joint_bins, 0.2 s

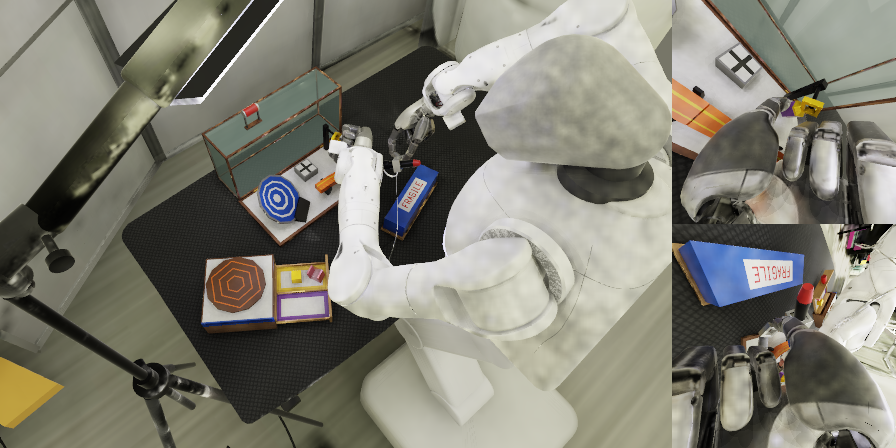R joints 110 -36 -48 91 -22 9 -16, 431 -75 96, -44 57 -69, -78 14 61, 20, tips -38 -83 196, -37 -111 197, -18 -77 99, 1 -78 93, 19 -85 82. L joints 48 -17 32 71 126 -6 16, 597 16 71, 92 14 -38, 16 -99 1, 21, tips -45 83 195, -44 112 196, -21 74 101, -1 77 95, 18 83 84. Camera -48 557 1043, 40 -33 -86, -64 -76 0

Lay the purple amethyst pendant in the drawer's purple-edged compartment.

128 128 128 128 128 128 128 0 128 128 128 128 128 128 128 128 128 128 128 128 128 128 128 125 127 130 132 126 129 130 0 128 128 128 128 128 128 128 128 128 128 128 128 128 128 128
